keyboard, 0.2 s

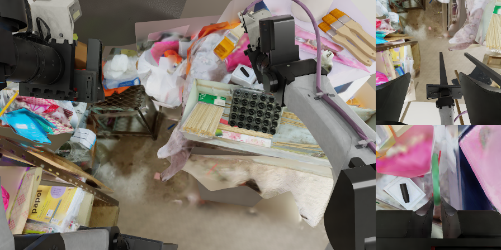R 158 583 422, 2 66 75, 93 -30 23, 12. L -239 406 260, 6 87 49, 99 1 -15, 87. Camera 716, -7 91 41, 100 8 0

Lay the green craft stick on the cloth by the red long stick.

R> f2 w1 x5
